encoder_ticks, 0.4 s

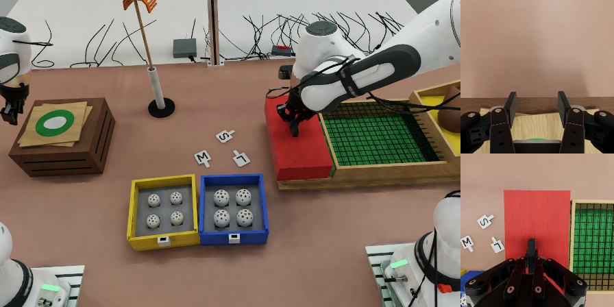R joints -1 6 34 -134 -10 142 41, 445 -241 154, 7 -1 -100, -2 -100 0, 17. L joints 10 7 -4 -130 39 132 -111, 524 661 175, 0 45 -89, 100 -2 -1, 50. Camera -195 7 869, 60 -4 -80, -7 -100 0
2036,2112,2433,524,1936,3658,2511,17,2166,2133,1997,572,2488,3550,786,50

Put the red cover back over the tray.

2028,2124,2429,513,1924,3679,2509,0,2166,2131,1997,571,2488,3550,786,50
